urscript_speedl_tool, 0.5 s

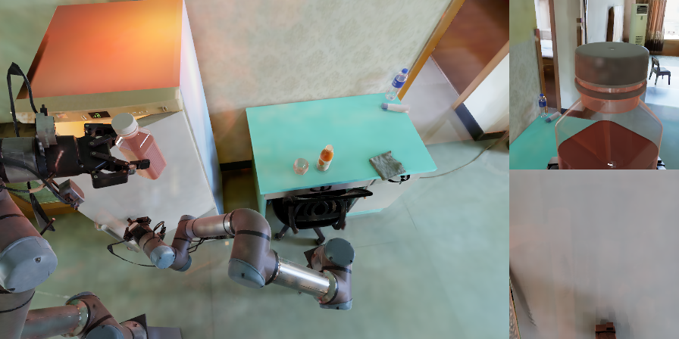R -539 1159 413, -69 41 60, 66 0 75, 0. L -232 478 323, 84 40 37, 40 0 -92, 68. Camera 1331, 0 86 50, 100 0 0

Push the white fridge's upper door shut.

speedl(in_tool([0.023, 0.013, 0.050, -0.09, -0.01, 0.04]), a=5) # right
rq_move(255) # right
speedl(in_tool([0.000, 0.000, 0.000, 0.00, 0.00, 0.00]), a=5) # left
rq_move(172) # left
